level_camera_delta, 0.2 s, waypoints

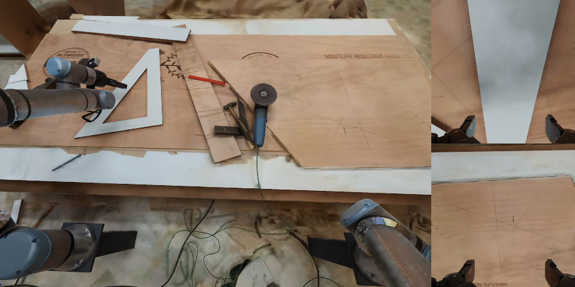R 622 347 265, 3 89 46, -100 0 6, 87. L -541 710 702, 22 82 53, -92 0 38, 88. Camera 754, -2 90 43, 100 3 0

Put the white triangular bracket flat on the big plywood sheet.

L502517504500500500499
